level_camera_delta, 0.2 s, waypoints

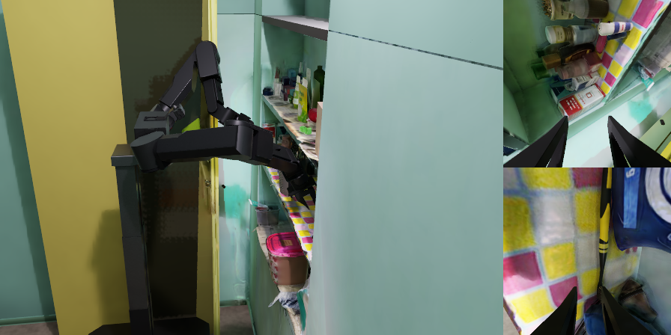R 217 710 1546, 46 89 8, 88 -46 7, 24. L 1 562 1980, 63 57 53, -53 81 -25, 41. Camera 758, 0 34 94, 100 0 0

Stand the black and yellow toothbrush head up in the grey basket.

R524506494503499499501 L500500500500500500501
